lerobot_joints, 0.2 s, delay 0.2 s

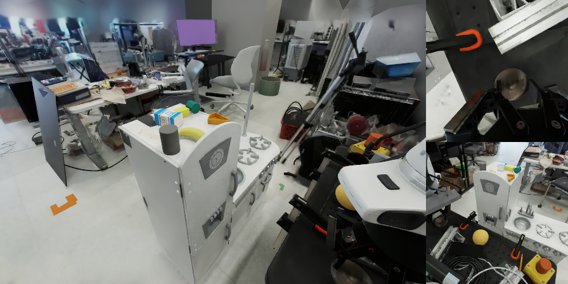R joints 23 10 16 -169 -15 178 -25, 223 230 42, -2 3 -100, -98 20 3, 50. Camera 313 466 373, 58 -58 -57, -70 -71 1
{"j1.pos": 22.9, "j2.pos": 9.8, "j3.pos": 16.3, "j4.pos": -168.6, "j5.pos": -14.7, "j6.pos": 177.6, "j7.pos": -25.0, "grip.pos": 56}

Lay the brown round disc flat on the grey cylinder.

{"j1.pos": 13.9, "j2.pos": 1.1, "j3.pos": 27.4, "j4.pos": -170.8, "j5.pos": -2.0, "j6.pos": 171.1, "j7.pos": -36.7, "grip.pos": 11}
